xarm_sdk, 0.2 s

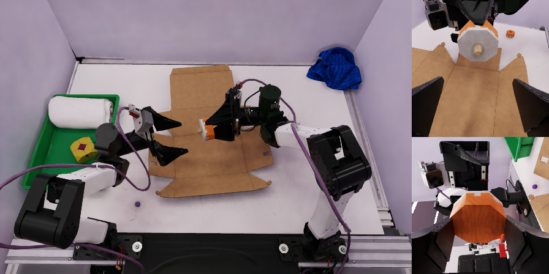R 302 4 208, -2 100 -4, -4 -4 -100, 62. L 273 90 203, 27 -96 10, -96 -27 4, 93. Camera -178 9 943, 52 1 -85, 1 -100 0
right.set_servo_cartesian([302.4, 3.6, 208.4, -92.1, 2.3, 1.1])
right.set_gripper_position(563)
left.set_servo_cartesian([273.2, 90.0, 203.0, 23.4, -83.8, 82.4])
left.set_gripper_position(845)

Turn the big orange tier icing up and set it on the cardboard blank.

right.set_servo_cartesian([302.3, 11.6, 218.8, -90.0, 1.5, 1.1])
right.set_gripper_position(198)
left.set_servo_cartesian([281.1, 86.1, 216.7, 3.4, -82.5, 102.9])
